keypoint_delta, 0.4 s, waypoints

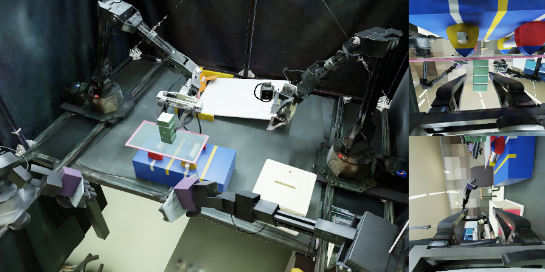R 205 615 725, -66 1 -75, 1 100 0, 62. L -115 615 708, -34 27 -90, 94 1 -35, 55. Camera 800, 0 68 73, 100 0 0

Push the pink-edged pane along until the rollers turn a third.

R500500500500495500500504500 L480445548512561526519564520
